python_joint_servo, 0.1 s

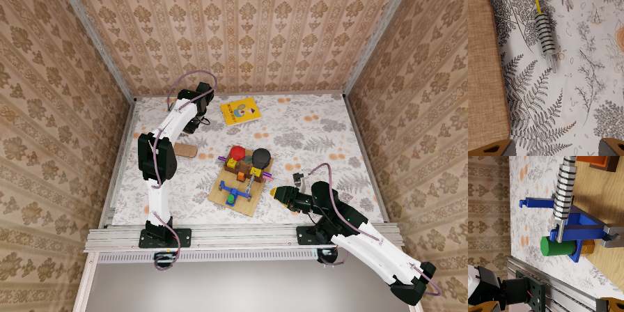R joints 45 11 14 -26 -18 71, 117 -116 154, 40 84 -38, 2 -42 -91, 47. L joints -20 120 112 -71 -28 -89, 445 224 157, 31 39 -87, 92 -35 17, 39. Camera -169 16 958, 49 2 -87, -1 -100 -3
right.servo_j([0.782, 0.190, 0.241, -0.451, -0.319, 1.233])
right.gripper.move(0.047)
left.servo_j([-0.356, 2.100, 1.956, -1.239, -0.495, -1.562])
left.gripper.move(0.039)

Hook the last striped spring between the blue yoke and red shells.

right.gripper.move(0.048)
left.servo_j([-0.302, 2.245, 2.083, -1.274, -0.575, -1.641])
left.gripper.move(0.040)
